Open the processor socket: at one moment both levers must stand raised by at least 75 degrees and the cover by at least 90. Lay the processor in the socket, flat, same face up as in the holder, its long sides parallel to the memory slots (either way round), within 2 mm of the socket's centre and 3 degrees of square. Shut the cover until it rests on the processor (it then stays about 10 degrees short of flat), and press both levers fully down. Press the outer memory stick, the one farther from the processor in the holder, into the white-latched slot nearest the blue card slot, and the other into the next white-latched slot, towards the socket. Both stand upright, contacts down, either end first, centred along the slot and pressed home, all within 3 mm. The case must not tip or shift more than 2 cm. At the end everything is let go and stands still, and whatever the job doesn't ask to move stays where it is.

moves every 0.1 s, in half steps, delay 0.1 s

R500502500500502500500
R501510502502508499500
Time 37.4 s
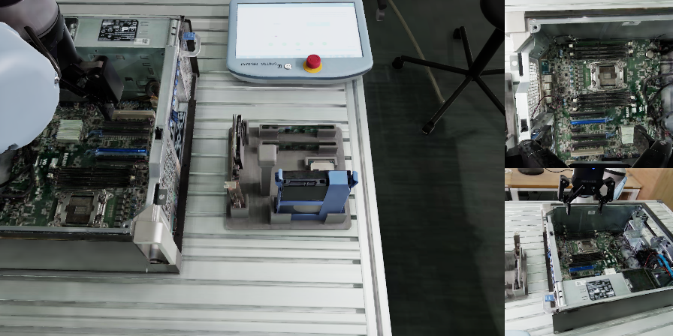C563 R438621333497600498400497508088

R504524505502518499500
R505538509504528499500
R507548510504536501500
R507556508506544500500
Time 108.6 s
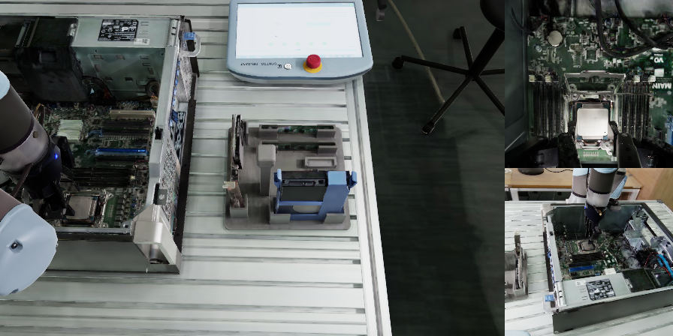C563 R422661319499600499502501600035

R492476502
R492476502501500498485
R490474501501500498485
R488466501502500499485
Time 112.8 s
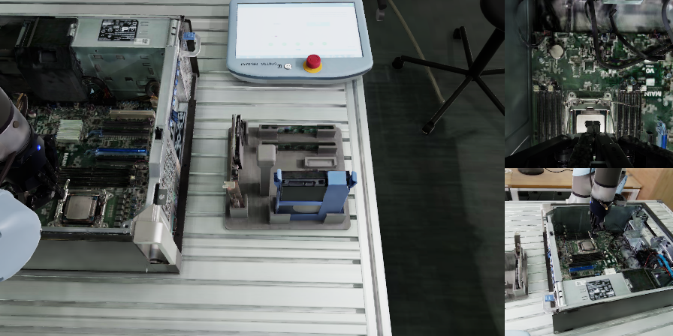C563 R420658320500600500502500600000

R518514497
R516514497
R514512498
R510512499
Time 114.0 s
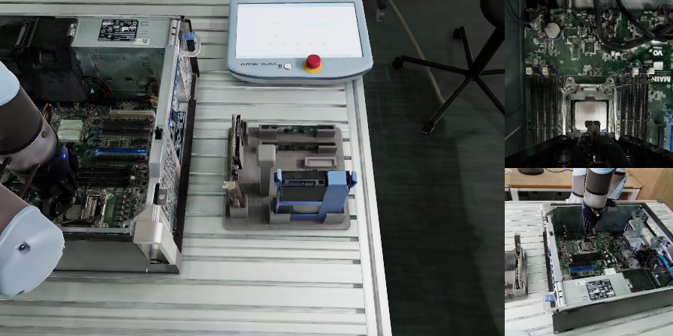C563 R425663320500600500502500600000

R503508497
R505508496
R504508499
R504508499
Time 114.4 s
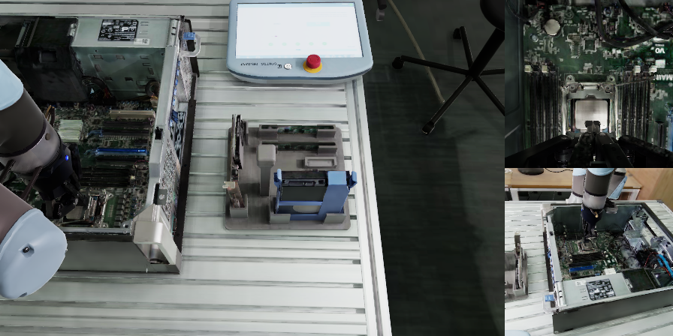C563 R426664320500600500502500600000

R504506499
R503506497
R503506497
R503508497
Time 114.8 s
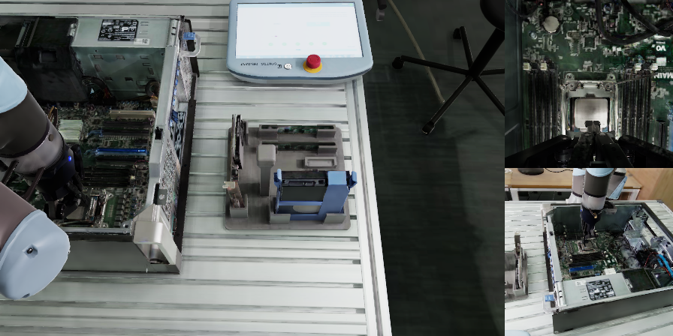C563 R426665320500600500502500600000

R503508497
R503508497
R504506499
R502504499
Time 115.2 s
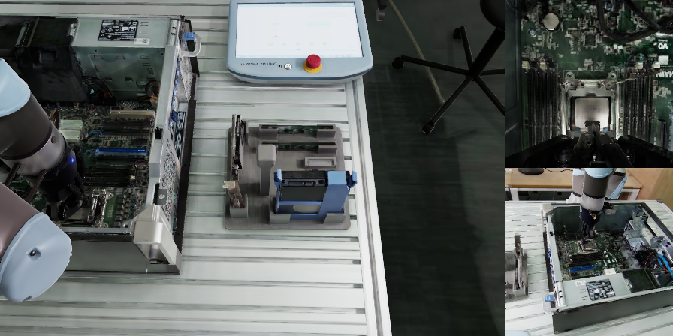C563 R427666320500600500502500600000

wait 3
R502502499
R502504499
R502506499
R501508498
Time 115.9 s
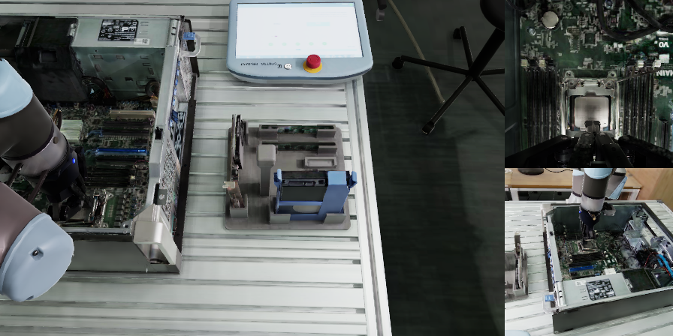C563 R427666320500600500502500600000

R501508498
R501508498
R501506498
hold
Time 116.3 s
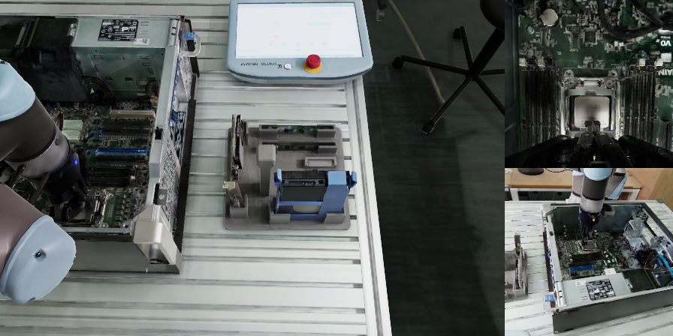C563 R428667320500600500502500600000

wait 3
R508492500
R516482499
R523474500
R523472502
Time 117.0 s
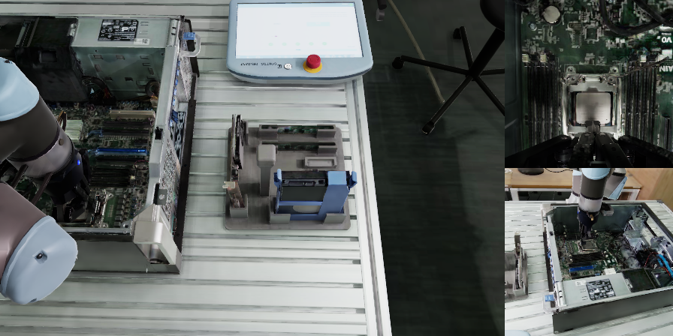C563 R430665319499600500502500600000

R523472502
R523474502
R525476499496500499500
R527480498489500499500
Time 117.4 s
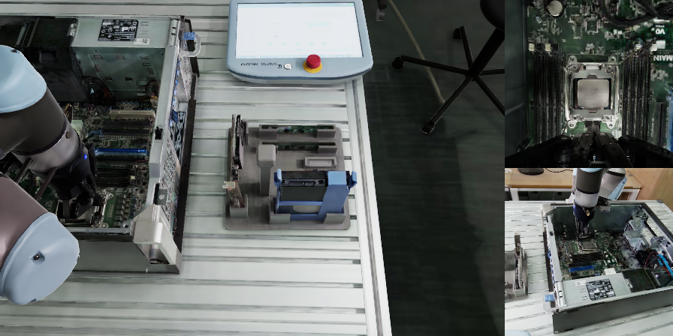C563 R434661319499600499502501600000

R530480495485500498500
R530482495485500500500
R520486496490500501500
R515490500492500500500
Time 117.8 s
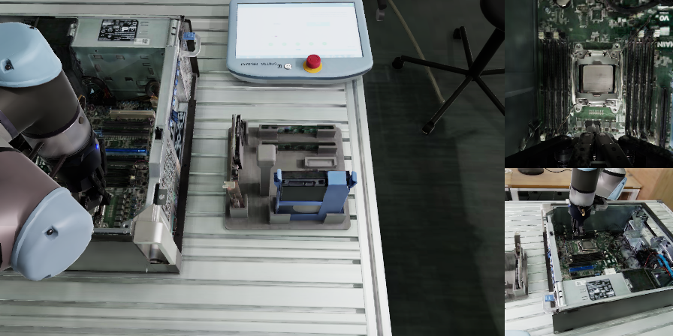C563 R438658318500600490502510600000

R508494500
R511494501494500500500
R508496500
R510494499494500500500
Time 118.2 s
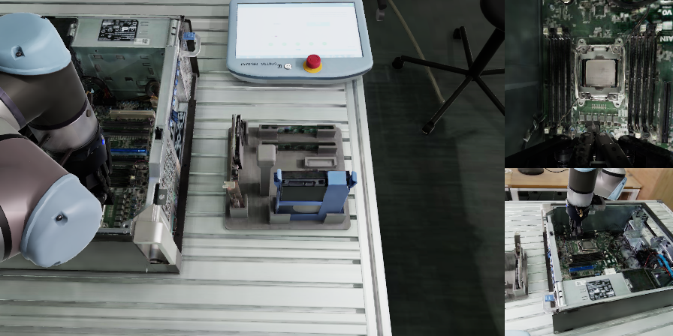C563 R440657318499599487502513599000

R508494498
R508494500496500499500
R506496500
R506496500496500499500
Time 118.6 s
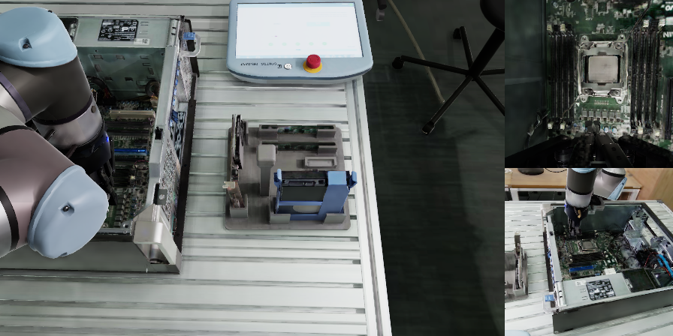C563 R441657317500599484502516599000

R504496501
R506496500
R504496501498500501500
R506496500
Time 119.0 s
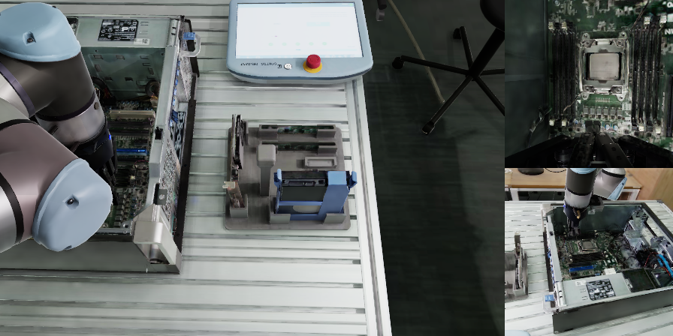C563 R442656317500598483502517598000

R506496500496500501500
R506496500
R506496500496500499500
R506496500
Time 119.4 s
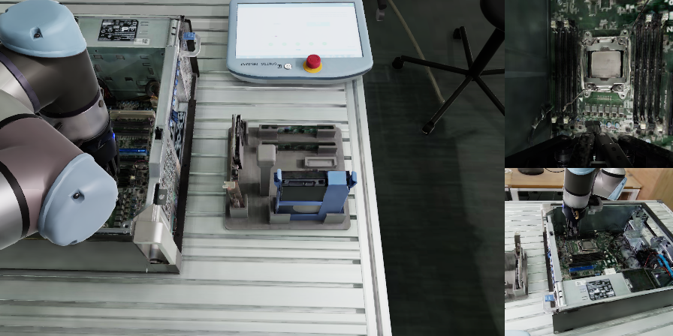C563 R443656317499598480502520598000

R504496501
hold
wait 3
R501506483490500501500
R501514448469500501500
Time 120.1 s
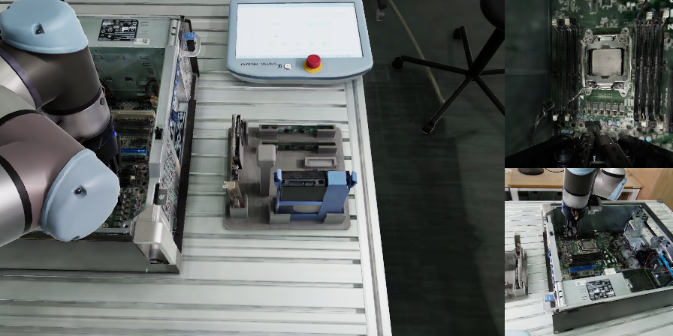C563 R443656316500598479502521598000

R501518433461500501500
R500510456475500499500
R499504488492500500500
hold
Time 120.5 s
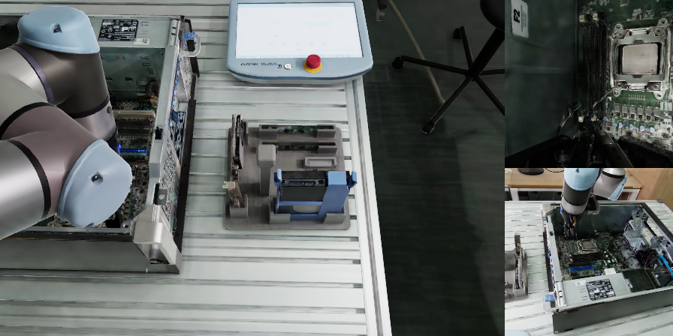C563 R444658308500593463502537593000

hold
hold
hold
R488496501
R477492500
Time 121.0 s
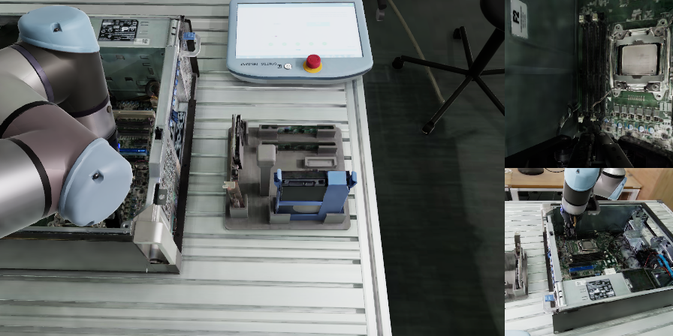C563 R443658308499593462502538593000

R469488501
R469488501
R471490500
R471496500
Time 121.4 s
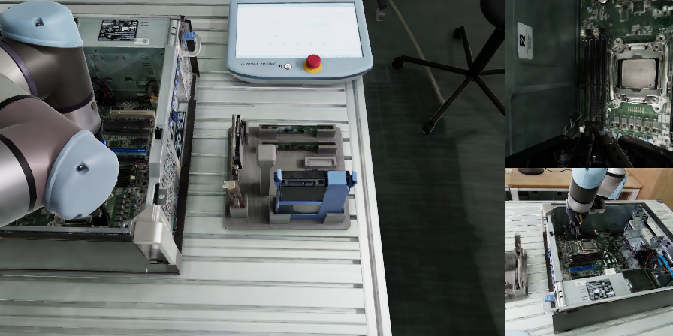C563 R438656308499593462502538593000

R468502499
R466506499
R466506499
R470504498
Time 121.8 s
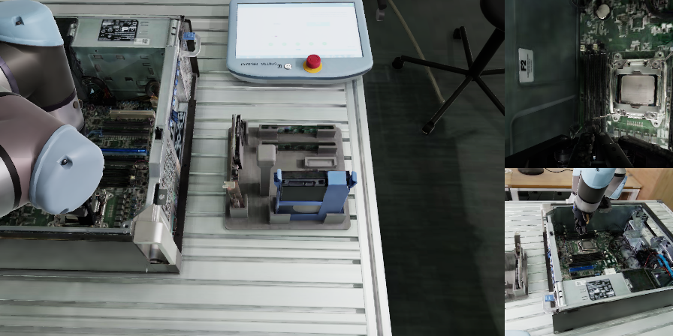C563 R432656308499593462502538593000

R470510498504500499500
R475514499
R475518501506500500500
R479514500
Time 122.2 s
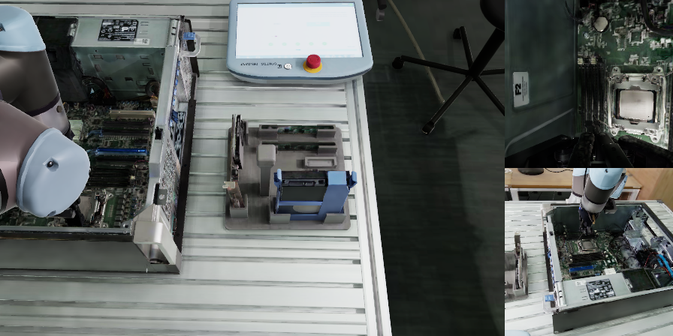C563 R428658308500593464502536593000

R480514497504500501500
R483512499
R485510498
R489510499502500499500
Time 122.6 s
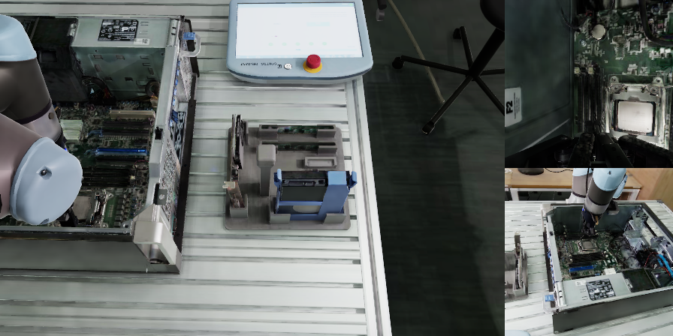C563 R425660308499594466502534594000

R491514498504500501500
R494514500
R494512500
R496510499502500499500
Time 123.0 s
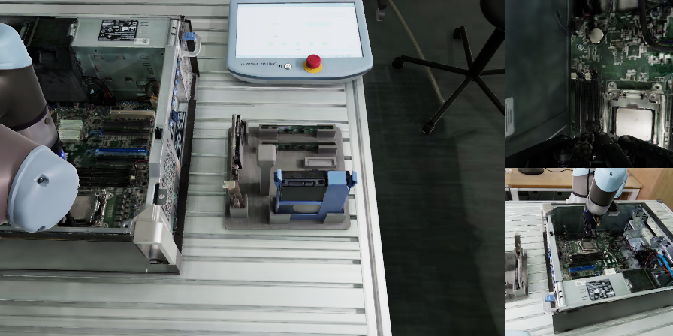C563 R423662308499595468502532595000

R495512497
R495510497504500499500
R496508499
R496508499
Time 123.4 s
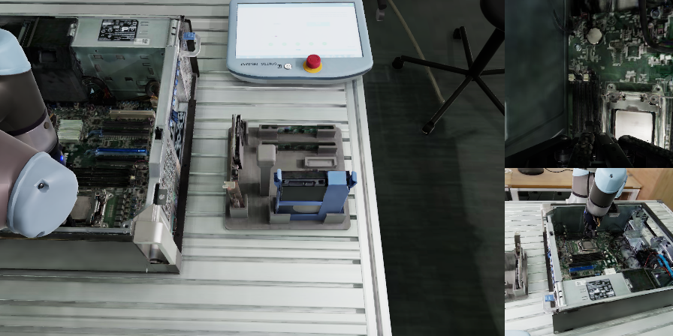C563 R423664308500595470502530595000

R496506499
R495506497
R496506499
R498508499502500501500
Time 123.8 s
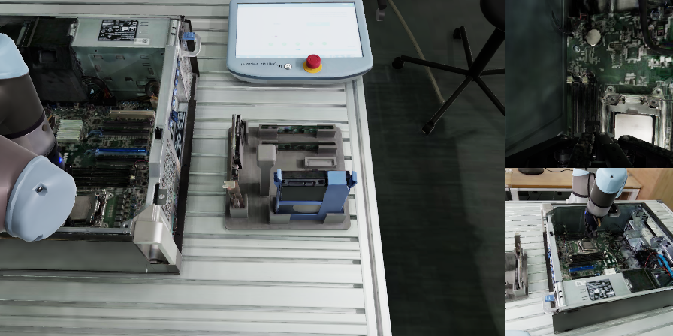C563 R422665308500595470502530595000

R498508499
R497506497
R498504499
R496506499
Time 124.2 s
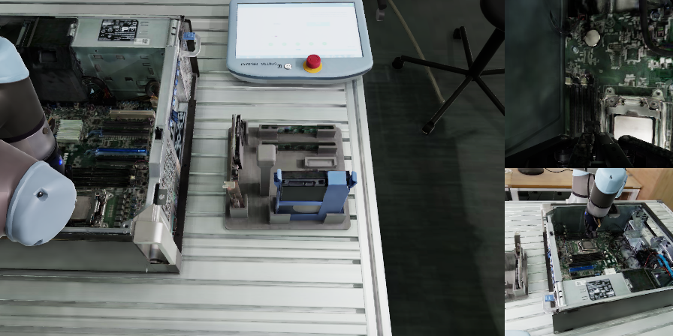C563 R422666308499596471502529596000

R496506499502500499500
R496508499
R498506499
R498504499
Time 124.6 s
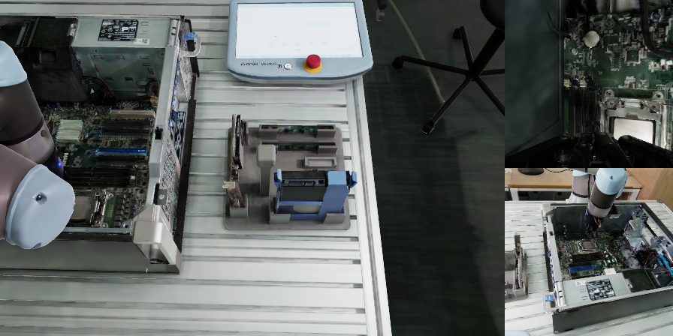C563 R421667308500596472502528596000

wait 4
R500502500
R498504501
R498506501502500499500
R498506499
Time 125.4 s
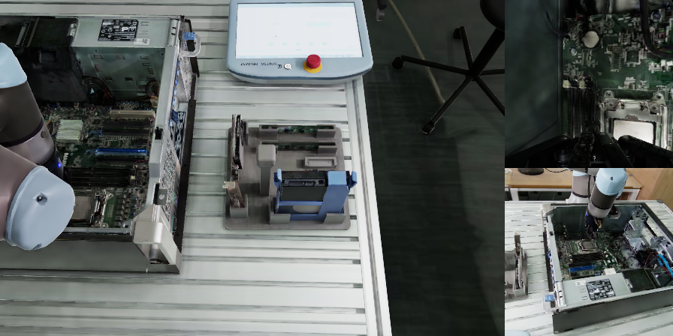C563 R421668308500596472502528596000

R498506499
R498504499
R498506499
R498506499502500501500
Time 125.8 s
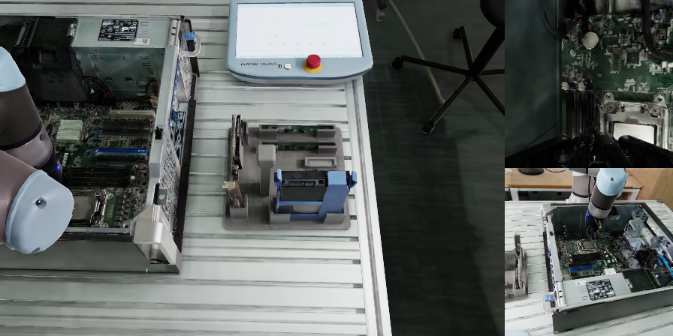C563 R420668308500596473502527596000

R498506501
R498506501
R498504501
R498504499
